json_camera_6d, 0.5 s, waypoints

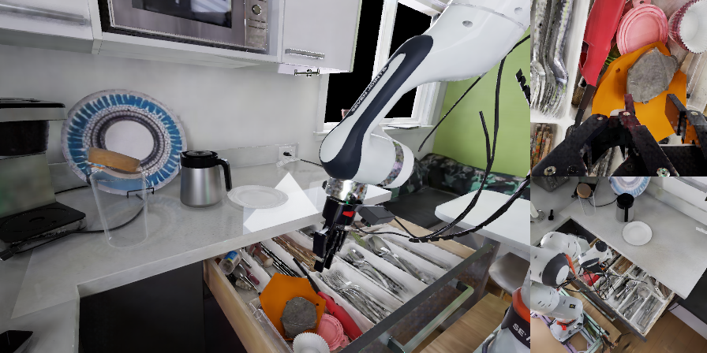R 141 215 624, -25 96 12, -64 -8 -76, 36. Camera 378, 4 -95 -30
{"arm": {"position": [0.141, 0.215, 0.624], "rotation": [0.726, 0.266, -0.634, -0.640, -0.075, -0.765], "gripper": 0.036}}

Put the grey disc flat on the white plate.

{"arm": {"position": [0.112, 0.254, 0.631], "rotation": [0.755, 0.231, -0.614, -0.607, -0.111, -0.787], "gripper": 0.036}}
